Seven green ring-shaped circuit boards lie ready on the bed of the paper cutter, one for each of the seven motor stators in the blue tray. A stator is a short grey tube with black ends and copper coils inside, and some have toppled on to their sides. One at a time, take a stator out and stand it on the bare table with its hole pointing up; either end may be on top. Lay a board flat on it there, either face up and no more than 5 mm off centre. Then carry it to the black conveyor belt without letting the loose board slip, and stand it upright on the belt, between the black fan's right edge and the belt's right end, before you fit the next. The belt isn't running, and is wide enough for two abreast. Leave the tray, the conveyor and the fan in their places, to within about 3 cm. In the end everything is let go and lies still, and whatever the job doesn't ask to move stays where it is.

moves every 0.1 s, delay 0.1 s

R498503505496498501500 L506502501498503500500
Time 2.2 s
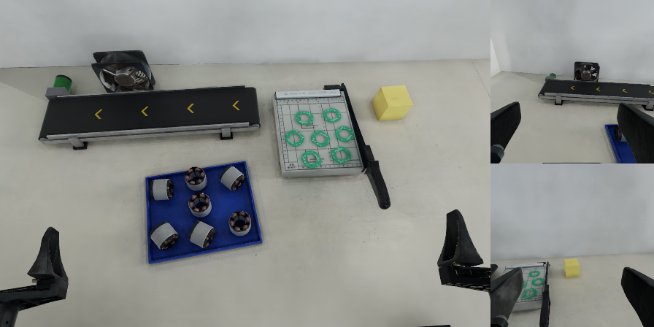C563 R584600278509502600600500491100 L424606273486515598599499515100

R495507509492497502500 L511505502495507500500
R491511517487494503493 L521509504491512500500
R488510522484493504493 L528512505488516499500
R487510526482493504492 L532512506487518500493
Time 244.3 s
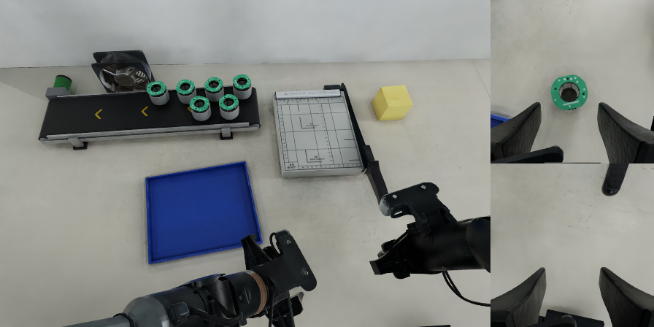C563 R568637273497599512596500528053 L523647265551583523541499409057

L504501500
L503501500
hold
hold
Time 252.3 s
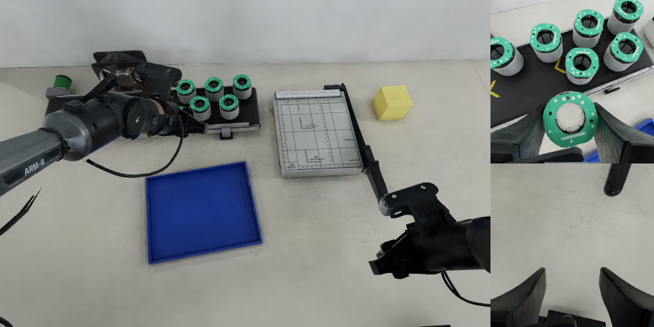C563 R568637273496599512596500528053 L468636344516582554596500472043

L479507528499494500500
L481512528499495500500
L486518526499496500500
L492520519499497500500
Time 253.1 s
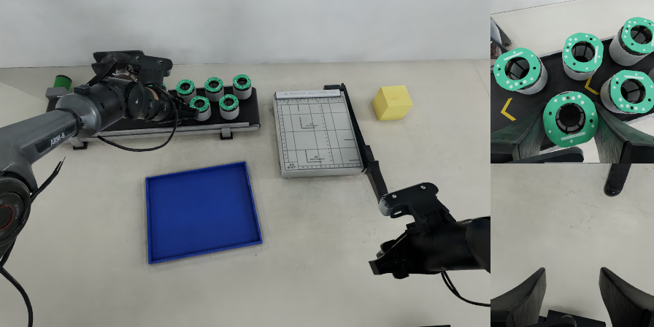C563 R568637273496599512596500528053 L461644355512584553598500478043

L498507504
L498506503
L498505502
L497506502
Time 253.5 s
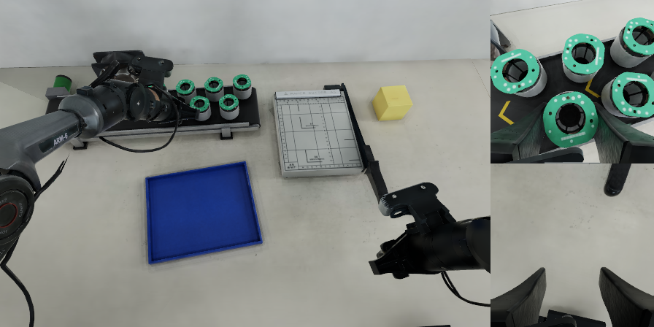C563 R568637273496599512596500528053 L461645356512583554598500478043

L497506501
L498506501
L497505501
L497505501499500500514
L497504500499500500512
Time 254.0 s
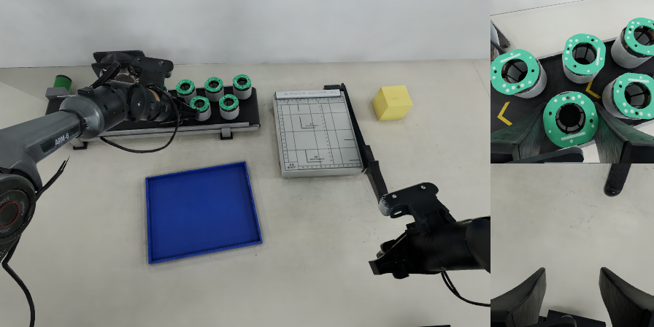C563 R568637273496599512596500528053 L461645356512583555598499479048

L499503500499500500507
L500503499
L500503499
L500503499
L499499493
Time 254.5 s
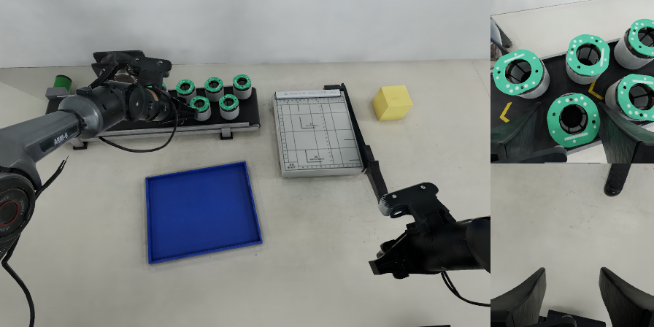C563 R568637273496599512596500528053 L461646356513583555598499479055

L497496488
L495490477
L493484471
L491471465
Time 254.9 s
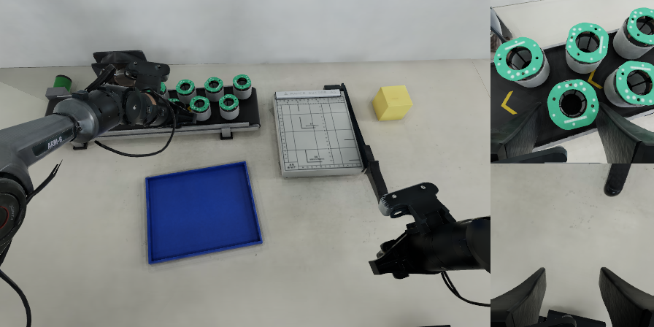C563 R568637273496599512596500528053 L459644350512584553598499479055

L490461462
L491455463
L491454465
L493466472
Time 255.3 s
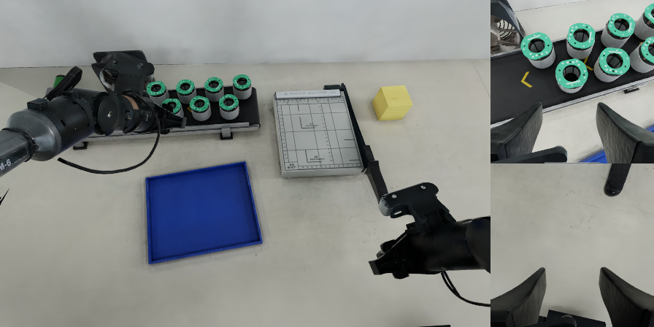C563 R568637273496599512596500528053 L458631341513582556598499479055

L494478478
L496491486
L497498490
L497501493
